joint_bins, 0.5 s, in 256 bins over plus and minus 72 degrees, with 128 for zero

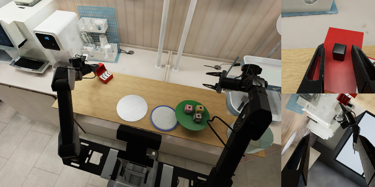R joints -7 137 -128 51 60 92, 496 -248 307, 38 83 -40, -85 14 -51, 55. L joints 22 150 -91 -27 -31 5, 590 480 142, 89 -18 -43, -12 -98 16, 30. Camera -95 -41 904, 56 15 -82, 26 -97 0

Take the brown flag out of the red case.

135 125 128 128 138 148 154 129 124 121 140 128 128 83
